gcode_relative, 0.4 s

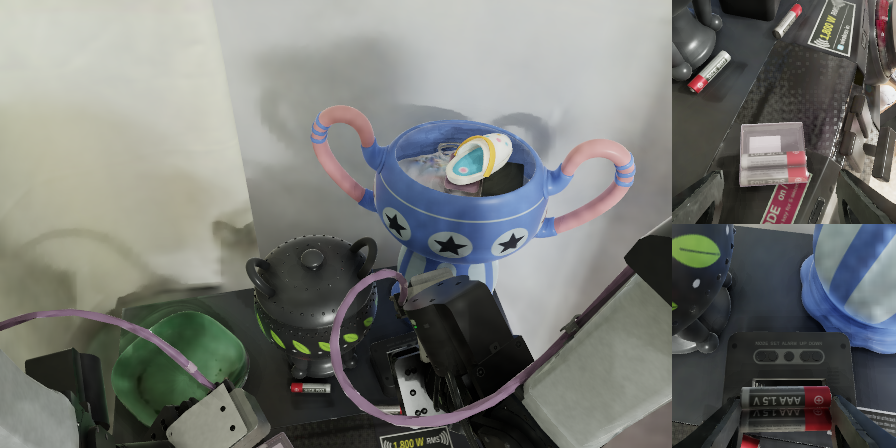R 298 -59 59, 66 16 -73, 24 -97 0, 44. L 209 124 47, 31 -68 -66, -90 -44 4, 58. Camera -38 38 652, 67 -2 -74, -7 -100 -3

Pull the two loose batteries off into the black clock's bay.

T1 G91 G1 X2.4 Y-0.4 Z-7.3 A0.0 B0.0 C0.0 S32.7
T2 G91 G1 X36.1 Y41.7 Z72.4 A6.3 B4.0 C12.4 S57.6
